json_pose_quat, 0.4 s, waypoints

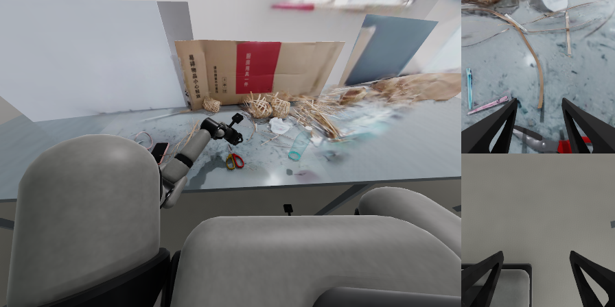R 328 -271 -347, 57 1 -82, 0 -100 0, 89. L 623 16 73, 46 -58 -67, -78 -62 0, 59. Base. Camera 64 61 529, 69 -1 -72, -1 -100 0
{"right": {"position": [0.328, -0.271, -0.347], "rotation": [0.002, -0.954, -0.001, -0.299], "gripper": 0.089}, "left": {"position": [0.623, 0.016, 0.073], "rotation": [0.177, 0.824, -0.397, 0.363], "gripper": 0.059}, "base": [0.000, 0.000, 0.000]}

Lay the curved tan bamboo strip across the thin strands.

{"left": {"rotation": [0.176, 0.825, -0.396, 0.363], "gripper": 0.058}, "base": [0.020, -0.001, 0.000]}
